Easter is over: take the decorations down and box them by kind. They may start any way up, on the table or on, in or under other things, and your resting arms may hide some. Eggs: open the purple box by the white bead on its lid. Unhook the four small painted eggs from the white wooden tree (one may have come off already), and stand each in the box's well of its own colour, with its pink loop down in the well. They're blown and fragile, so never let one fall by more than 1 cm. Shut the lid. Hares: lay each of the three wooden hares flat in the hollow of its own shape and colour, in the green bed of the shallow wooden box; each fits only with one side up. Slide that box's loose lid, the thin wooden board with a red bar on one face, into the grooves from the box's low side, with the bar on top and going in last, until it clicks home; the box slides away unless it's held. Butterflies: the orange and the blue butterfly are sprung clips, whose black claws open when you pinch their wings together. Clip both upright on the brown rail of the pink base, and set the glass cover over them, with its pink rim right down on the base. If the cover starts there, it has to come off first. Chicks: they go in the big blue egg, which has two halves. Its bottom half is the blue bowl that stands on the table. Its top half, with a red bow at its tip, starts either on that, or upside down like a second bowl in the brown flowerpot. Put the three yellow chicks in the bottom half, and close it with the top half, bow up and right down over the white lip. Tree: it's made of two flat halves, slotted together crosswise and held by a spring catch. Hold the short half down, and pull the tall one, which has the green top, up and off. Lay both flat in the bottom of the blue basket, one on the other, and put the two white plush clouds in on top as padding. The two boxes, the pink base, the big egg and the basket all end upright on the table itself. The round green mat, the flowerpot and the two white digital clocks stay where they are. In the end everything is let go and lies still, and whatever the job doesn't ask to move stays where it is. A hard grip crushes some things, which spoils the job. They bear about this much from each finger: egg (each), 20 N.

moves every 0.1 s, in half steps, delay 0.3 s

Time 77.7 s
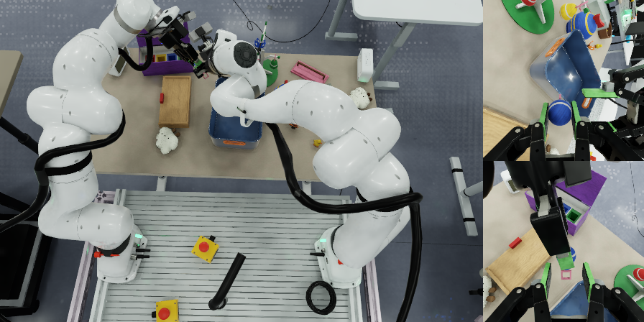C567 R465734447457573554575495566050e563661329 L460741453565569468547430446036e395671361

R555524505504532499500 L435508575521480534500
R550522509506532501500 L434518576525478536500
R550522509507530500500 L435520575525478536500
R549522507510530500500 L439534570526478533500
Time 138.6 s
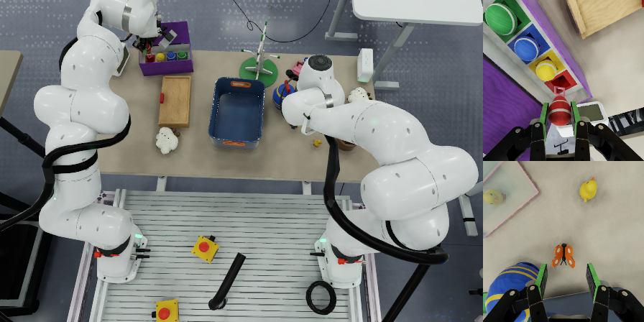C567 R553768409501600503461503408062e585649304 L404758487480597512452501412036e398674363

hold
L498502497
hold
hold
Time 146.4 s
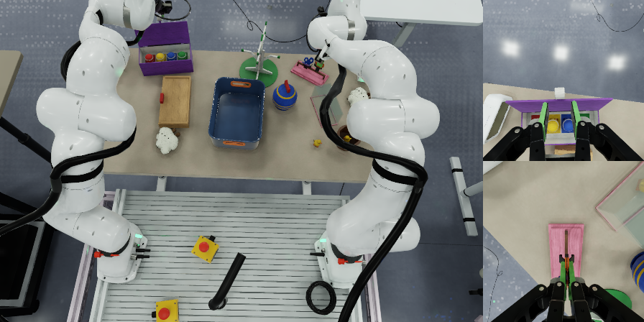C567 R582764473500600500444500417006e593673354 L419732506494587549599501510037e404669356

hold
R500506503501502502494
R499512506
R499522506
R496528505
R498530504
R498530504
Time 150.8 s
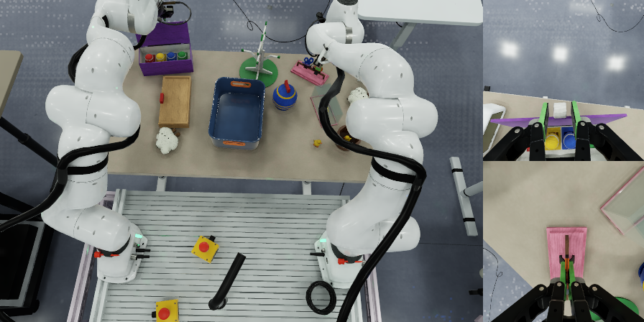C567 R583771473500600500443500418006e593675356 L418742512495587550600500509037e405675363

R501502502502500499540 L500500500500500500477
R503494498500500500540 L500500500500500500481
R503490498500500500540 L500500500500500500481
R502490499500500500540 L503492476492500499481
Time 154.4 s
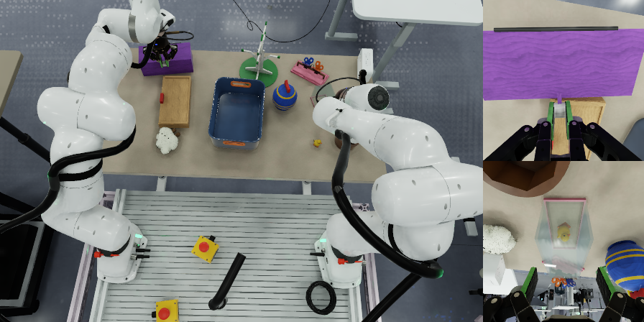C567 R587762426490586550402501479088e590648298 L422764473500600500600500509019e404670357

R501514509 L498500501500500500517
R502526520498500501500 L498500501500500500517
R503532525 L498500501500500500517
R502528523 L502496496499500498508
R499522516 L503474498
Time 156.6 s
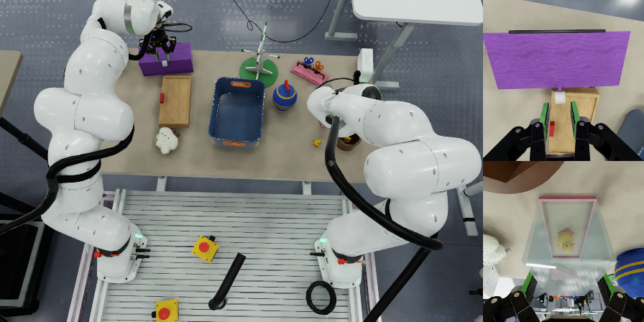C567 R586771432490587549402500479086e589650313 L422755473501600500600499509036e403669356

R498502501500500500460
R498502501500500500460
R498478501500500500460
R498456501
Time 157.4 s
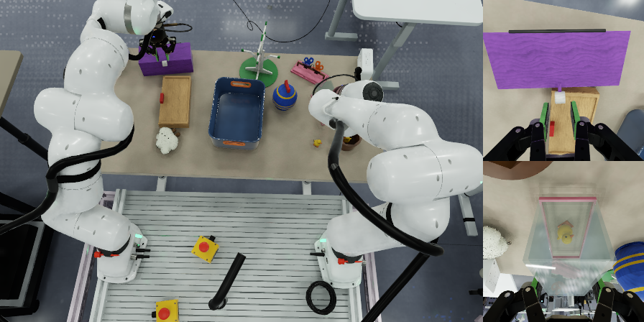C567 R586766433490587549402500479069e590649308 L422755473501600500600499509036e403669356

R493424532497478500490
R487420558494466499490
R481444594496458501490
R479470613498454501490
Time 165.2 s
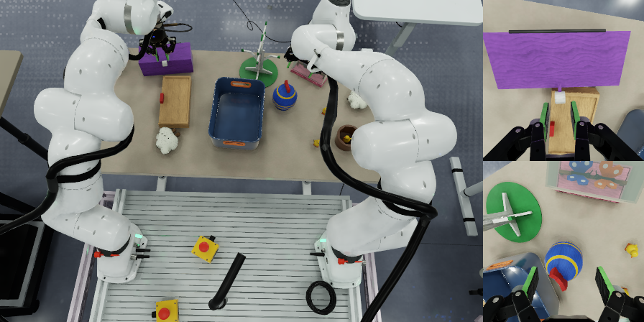C567 R554747449489599507593513465085e586656331 L422755473501600500600499509036e403669356

R479500471495454489500
R486506480497466492500
R498506494498484497500
R502500496
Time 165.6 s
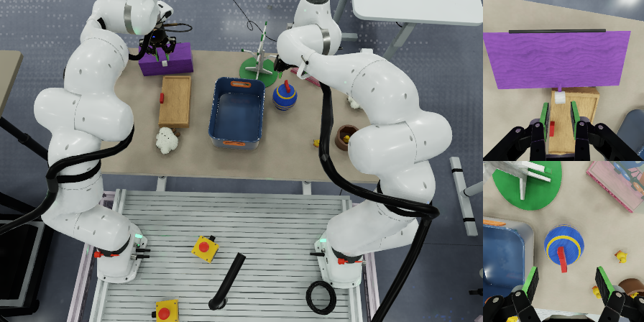C567 R546746441497600501600503507085e584656330 L422755473501600500600499509036e403669356

R503494498
R503496498
R503496498
R503496498
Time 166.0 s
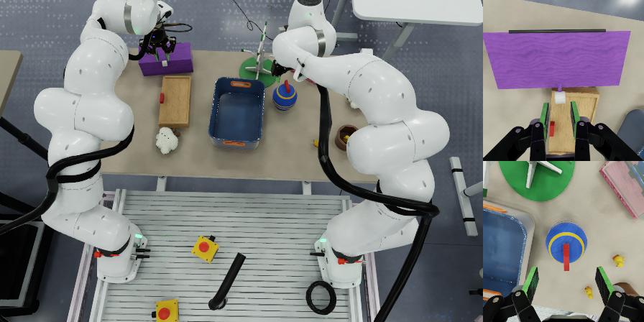C567 R545747440499600500598501518085e583656330 L422755473501600500600499509036e403669356

R503496498
hold
hold
hold
hold
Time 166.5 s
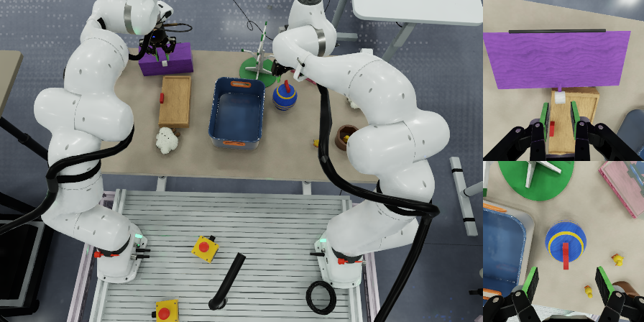C567 R545747440499600500598501518085e583656330 L422755473501600500600499509036e403669356

R499520498500496500460
R496540498502494499460
R496548501503496500460
R497540502501500502462
R500526503500500500472
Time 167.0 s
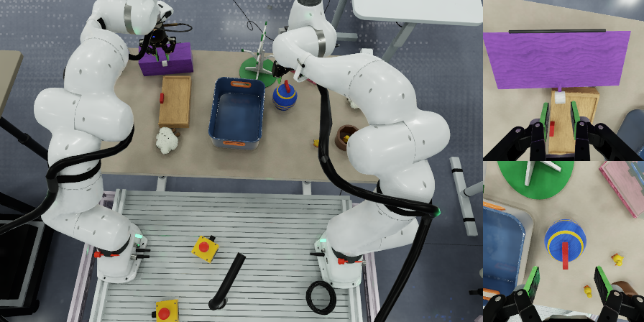C567 R545749439500600500598500519077e583656330 L422755473501600500600499509036e403669356

R497522502500500500482
R495514503501500502492
R498506504
R500500503
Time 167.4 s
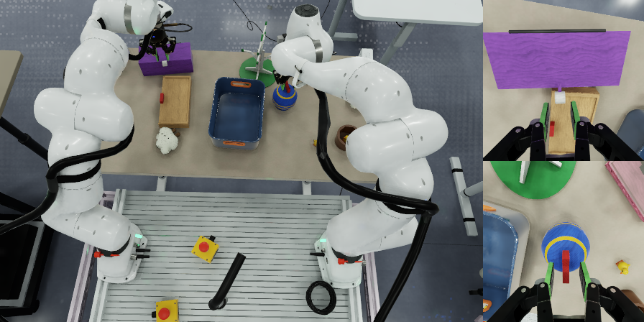C567 R545756439500600500598500520037e583657332 L422755473501600500600499509036e403669356

hold
hold
hold
hold
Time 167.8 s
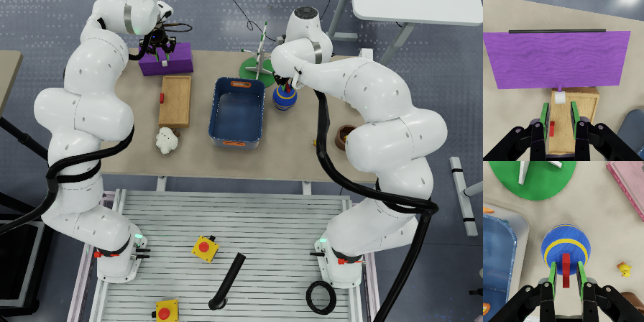C567 R545757439500600501598500520033e583657332 L422755473501600500600499509036e403669356

hold
R498500501500500500466
R498500501500500500466
R500500500500500500469
R500502500499500498480
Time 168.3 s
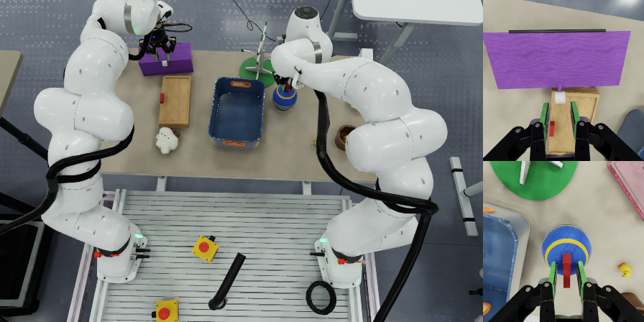C567 R545757439499600500598501520032e583657332 L422755473501600500600499509036e403669356

R500500500499500498489
R500500500500500500489
R500480500500500500489
R500460500
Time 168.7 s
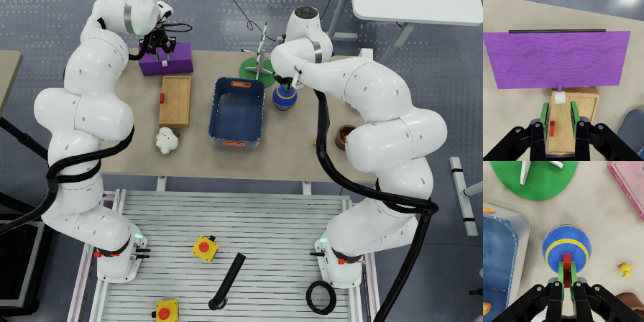C567 R545757439499600500598501520011e583657332 L422755473501600500600499509036e403669356

R506446477
R509450454
R518468421
R521478405500502500490
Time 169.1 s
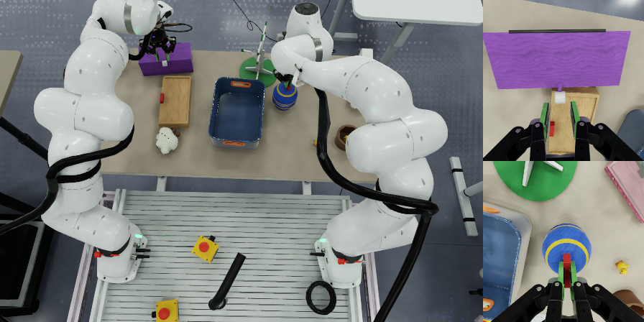C567 R545752439499600500598500520011e583656330 L422755473501600500600499509036e403669356

R522500396
R521516402
R517550427
R512566448
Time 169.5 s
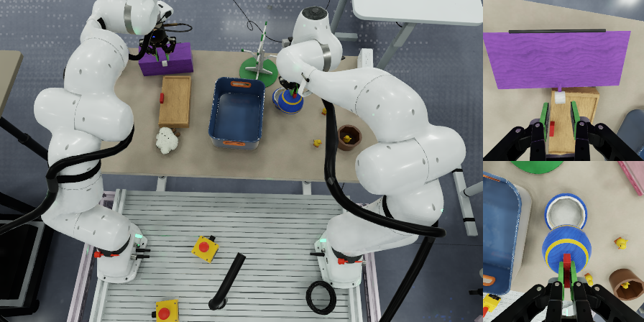C567 R548746423500600500598500519011e585651316 L422755473501600500600499509036e403669356

R504566478500502500490
R501552492
R500522503
R500506500
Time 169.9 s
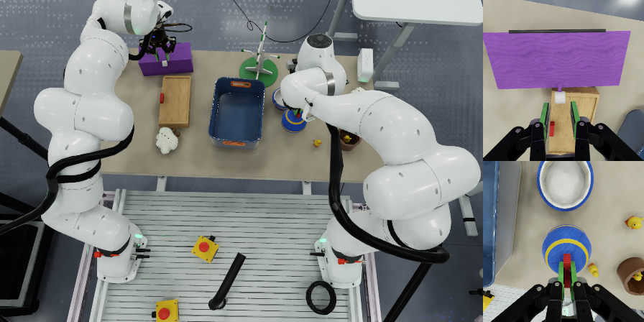C567 R552757409500600500598500519011e586649304 L422755473501600500600499509036e403669356

R500494500
R500496500
hold
hold
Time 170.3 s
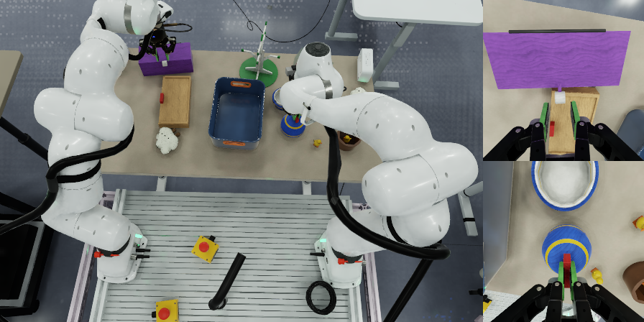C567 R551762409500600500598500518011e586649306 L422755473501600500600499509036e403669356

R502504499
R500508500
R500516500
R500522503500500497490
R500526503
R498528504
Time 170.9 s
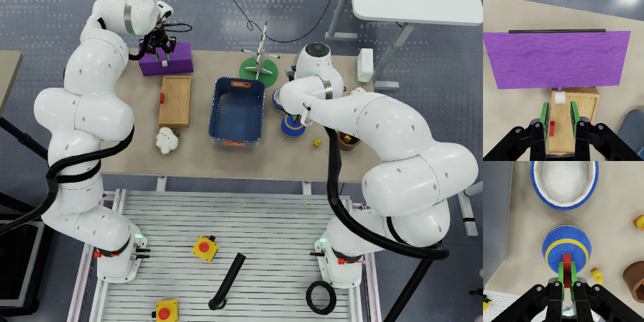C567 R552762408500600499598500518011e585649306 L422755473501600500600499509036e403669356

R500516503
R501506502
hold
hold
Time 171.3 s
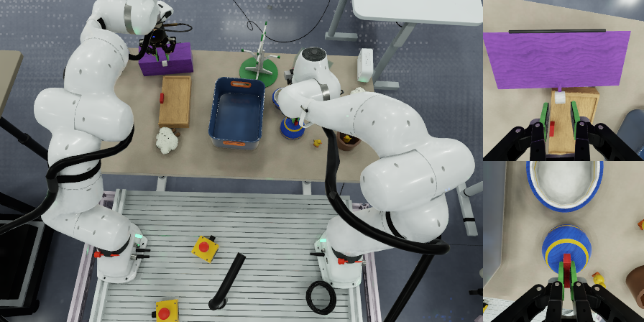C567 R552767408501600499598499518011e585649309 L422755473501600500600499509036e403669356

R501500502501500502520
R501500502500500500520
R500500500500500500520
R499500498500500500511
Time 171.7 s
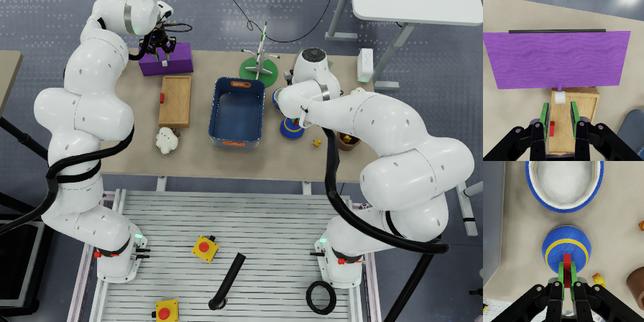C567 R552767409501600499598499518011e585650309 L422755473501600500600499509036e403669356

hold
hold
hold
hold
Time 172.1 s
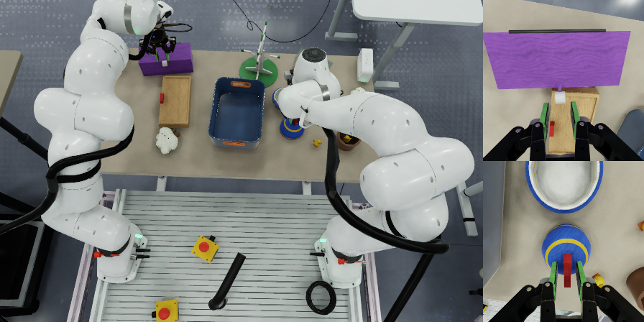C567 R552767409501600500598499518031e585649309 L422755473501600500600499509036e403669356

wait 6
R500478500
R500454500
R510440493
R522446487
R554484469489488498500
R579510452481476494500
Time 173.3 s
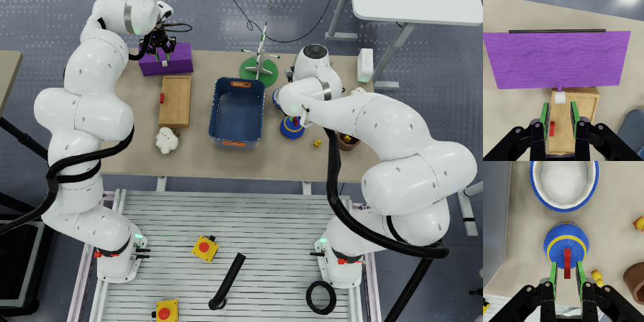C567 R552761409501600500598499518031e586649306 L422755473501600500600499509036e403669356

R586532449473470492500
R577534453471468491500
R552536466477476494500
R535536480485482496500
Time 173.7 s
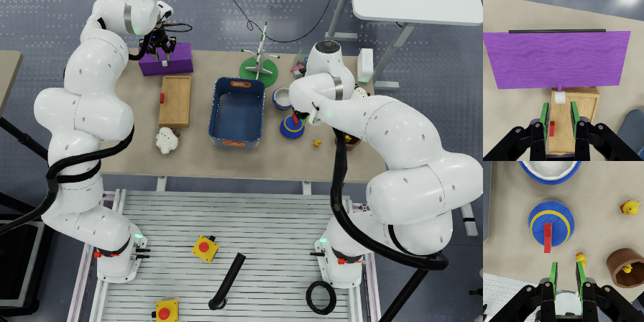C567 R564759401505599491596498529031e587648301 L422755473501600500600499509036e403669356

R517520493493490497500
R506506498
R501498504
hold
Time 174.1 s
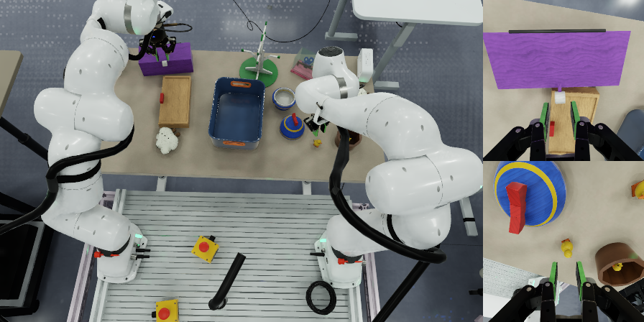C567 R574766394511597477590500544031e588649305 L422755473501600500600499509036e403669356

hold
R505520497498504501500
R508540494500506503500
R507550495
R504542495
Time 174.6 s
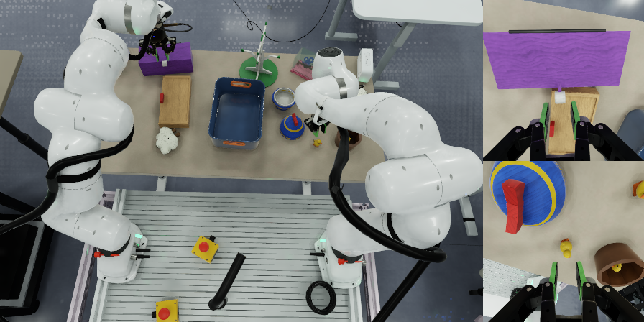C567 R574767394511597477590500544031e588649306 L422755473501600500600499509036e403669356

R501526494
R502522496
R500514500
R501506502
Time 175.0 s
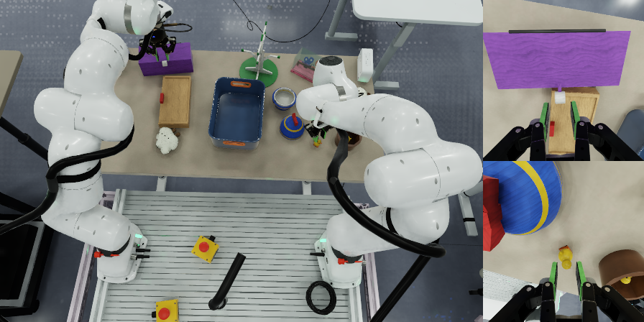C567 R575775392510597477591501542031e588649308 L422755473501600500600499509036e403669356

hold
hold
hold
R501500502500500500468
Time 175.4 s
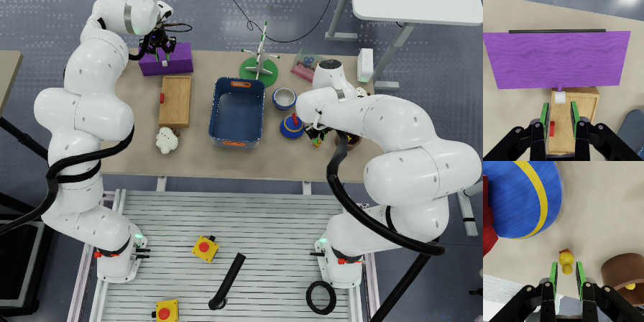C567 R575777392509597477591501542031e588649309 L422755473501600500600499509036e403669356

R501500502500500500468
R501500502500500500472
R500500500500500500482
R500500500499500498485
R500500500499500498485
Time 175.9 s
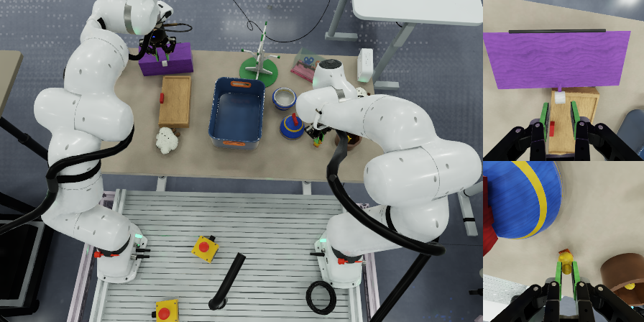C567 R575777392509597477591501542016e588649309 L422755473501600500600499509036e403669356

R498478501500500500485
R497456500
R494432502500502500490
R489424508500506500490
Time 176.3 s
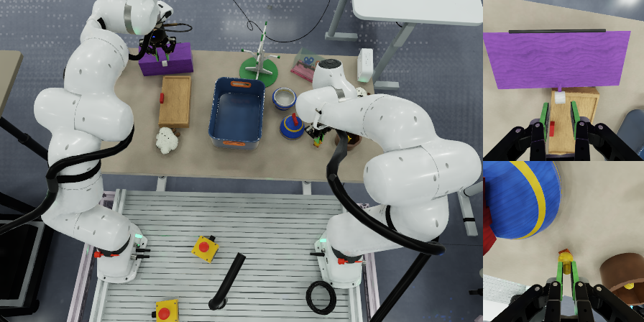C567 R575777392510597477591501542015e588649309 L422755473501600500600499509036e403669356

R473424534498508501490
R459424553498510501490
R449440573497512500490
R444456581497512500490
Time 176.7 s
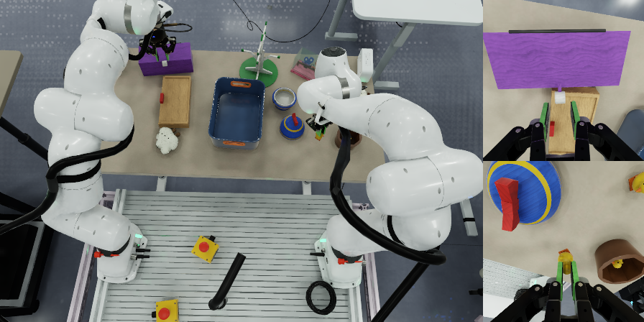C567 R574763394509597478592500540015e588649305 L422755473501600500600499509036e403669356

R441474586497512500490
R439478587499512498490
R437494588499512498490
R440508589499512498490
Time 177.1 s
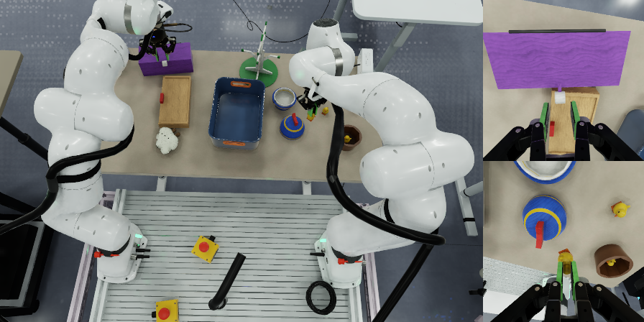C567 R564752410508597476595500532015e586651316 L422755473501600500600499509036e403669356

R450538574497510500490
R459554560497508500490
R477558533500506500490
R488550518
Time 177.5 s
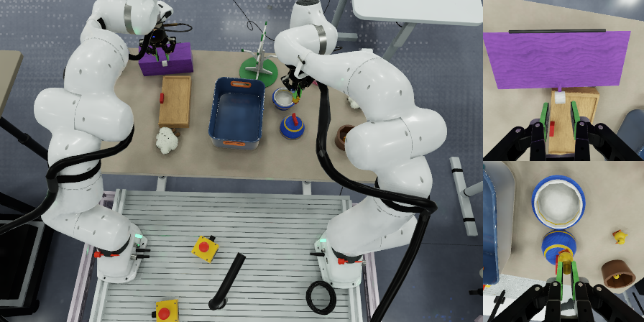C567 R551753428506597476597500524015e583659334 L422755473501600500600499509036e403669356

R498524501
R500506500
R498496501
hold
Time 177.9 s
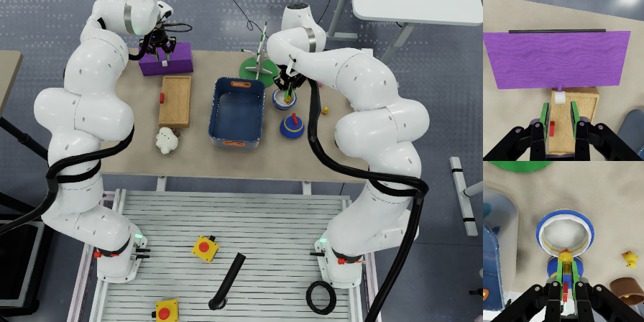C567 R547764434505597475598501521015e581665344 L422755473501600500600499509036e403669356

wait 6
R500508500502498496490
R499516498507496493490
R497528500507496495490
R499530498
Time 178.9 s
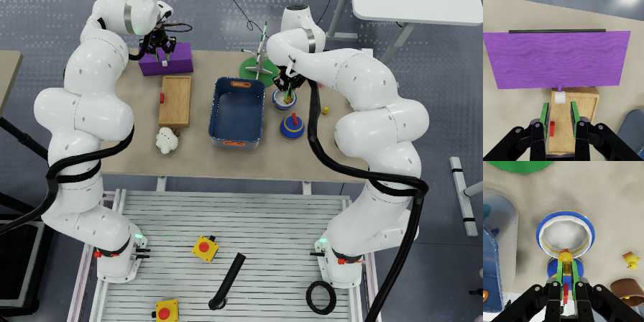C567 R547764434505597475598500521015e581665344 L422755473501600500600499509036e403669356

R504530502
R500532503
R497522502
R500508503
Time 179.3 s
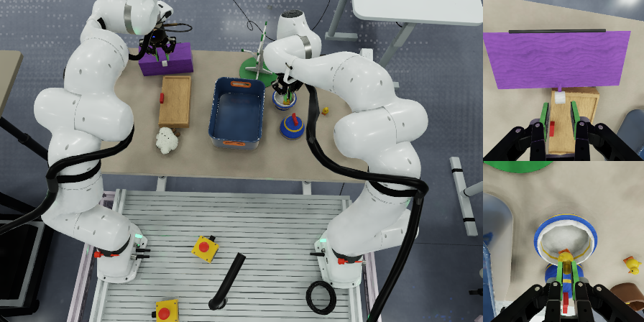C567 R547769434509597478597496522015e580665344 L422755473501600500600499509036e403669356

R500506503
R500506503
R500506503
R500506503
R500506503
R500506503
R500506503
R500506503
R500506503
R500506503
R500506503
R500502500502500499515
R500500500502500499515
R502500499502500499515
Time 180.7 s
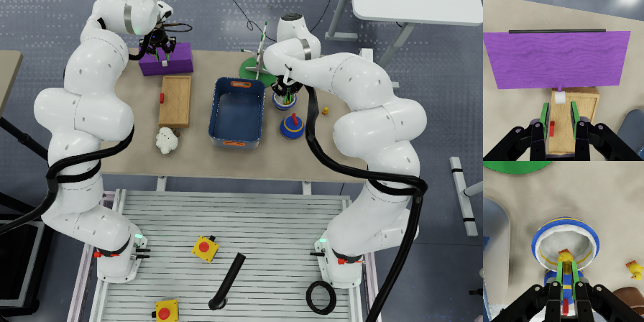C567 R547772434509597478597497523015e580666345 L422755473501600500600499509036e403669356

R502496499500500500507
R501470504
R497448510
R513436505503504500500
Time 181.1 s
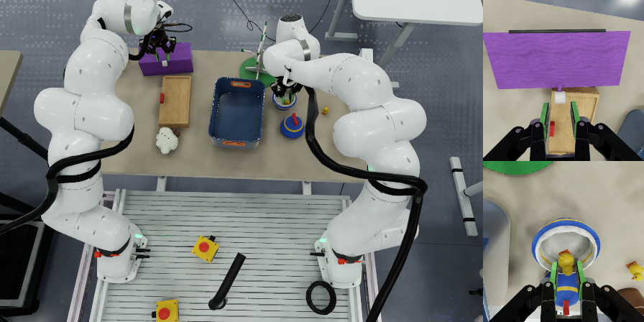C567 R546772434509597479597496523030e580666344 L422755473501600500600499509036e403669356

R530446501503506500500
R570474485508516501500
R598492475514522502500
R612506468520526503500
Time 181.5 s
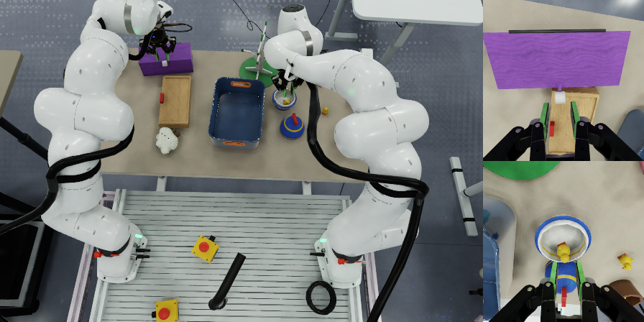C567 R548763436509598480598495521030e581664342 L422755473501600500600499509036e403669356

R606508467521526505500
R597516471518524505500
R596522474515522504500
R569528481512516504500
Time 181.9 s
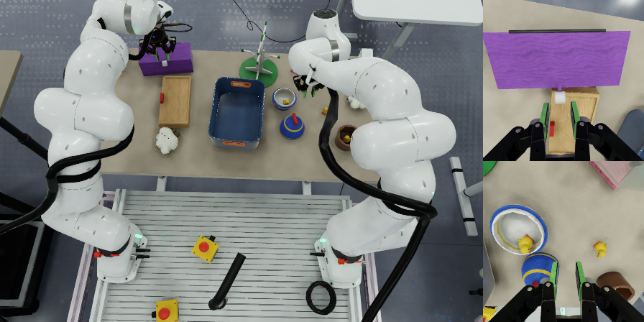C567 R568761432505599490600495504030e587656330 L422755473501600500600499509036e403669356

R544530486510510503500
R516518491504504502500
R505502497
R498490501
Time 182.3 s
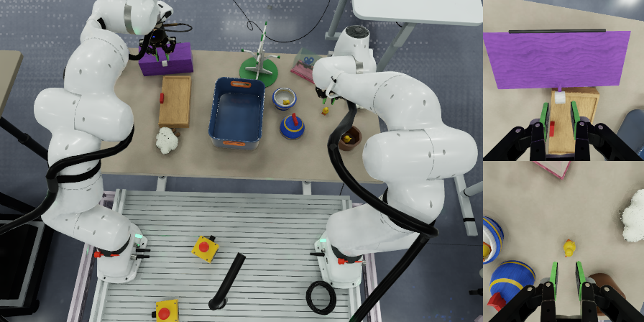C567 R586766428502600500599498489030e590652321 L422755473501600500600499509036e403669356

R499494498
R499496498
hold
hold
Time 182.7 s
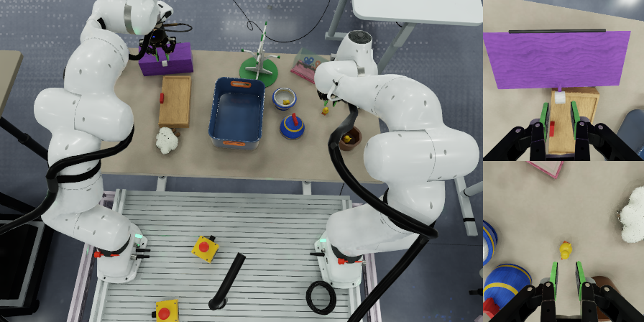C567 R588768427502600501599498488030e591652320 L422755473501600500600499509036e403669356

hold
hold
hold
R498518501500510500500
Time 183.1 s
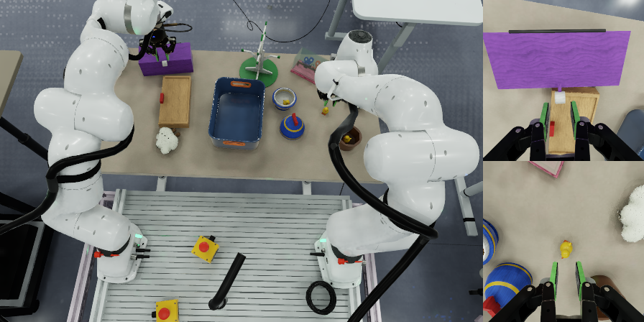C567 R587767427502600501599498488030e591652320 L422755473501600500600499509036e403669356

R498538504501520502500
R499548508501514502500
R500542507
R500526503
R498522501
R498514501
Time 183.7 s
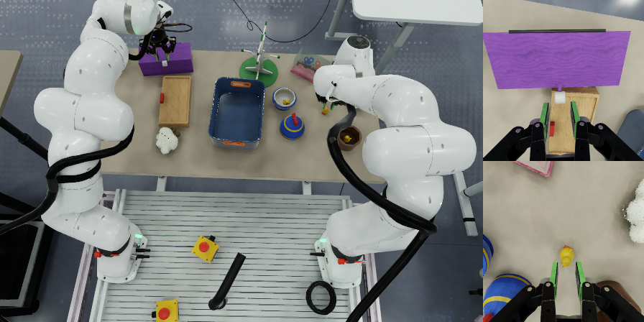C567 R587774427501600500598499479030e591653323 L422755473501600500600499509036e403669356

R500508503
hold
hold
R501500502502500499470
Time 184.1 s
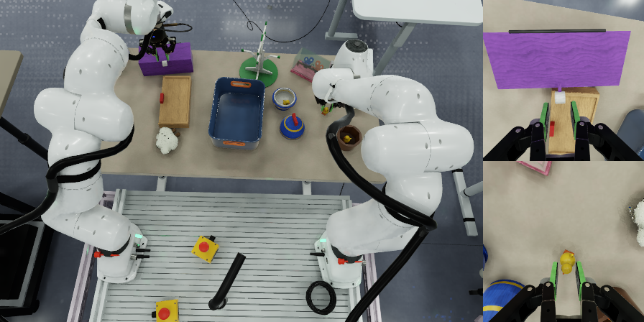C567 R587778427501600500598499479030e591654325 L422755473501600500600499509036e403669356

R500500503502500499470
R500502500499500498473
R502502499499500498483
R502502499500500500484
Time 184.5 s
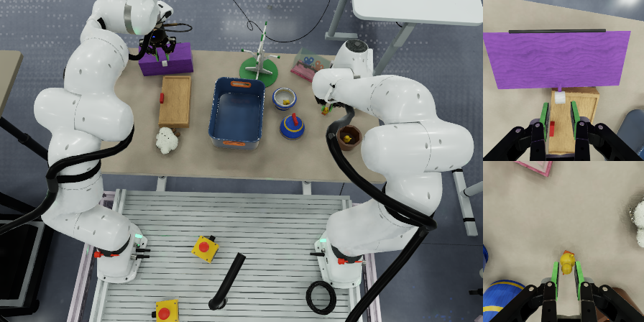C567 R587778428501600501598500479022e591654325 L422755473501600500600499509036e403669356

R500502500500500500484
R500482500
R500462500
R496436501
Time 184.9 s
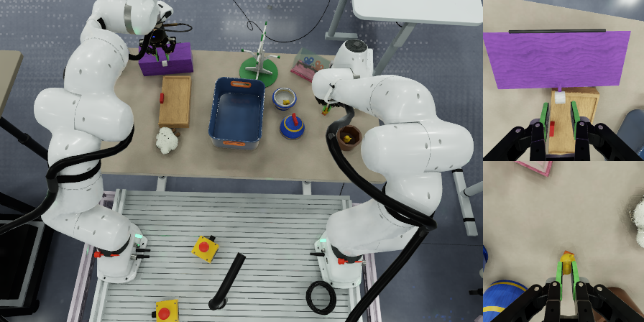C567 R587778428501600501598499479016e591654325 L422755473501600500600499509036e403669356

R491428501500504500490
R464430511
R438434519498506501490
R414452527498506501490
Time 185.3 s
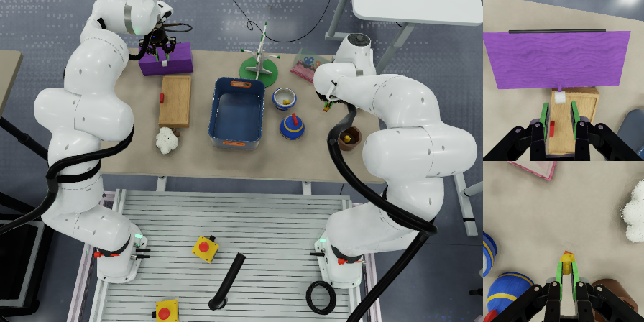C567 R587769428501600501598499478016e591653322 L422755473501600500600499509036e403669356

R410472532498506501490
R406498537498508501490
R406504537498508501490
R415510533
